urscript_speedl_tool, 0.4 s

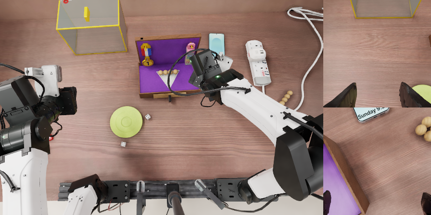R 173 684 321, 20 85 49, 88 6 -47, 88. L -285 557 228, -3 72 70, 100 0 5, 43. Camera 785, -1 95 30, 100 1 0

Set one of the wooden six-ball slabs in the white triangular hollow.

speedl(in_tool([0.185, 0.178, 0.091, -0.51, -0.80, 1.02]), a=5) # right
rq_move(40) # right
speedl(in_tool([0.000, 0.000, 0.000, 0.00, 0.00, 0.00]), a=5) # left
rq_move(138) # left
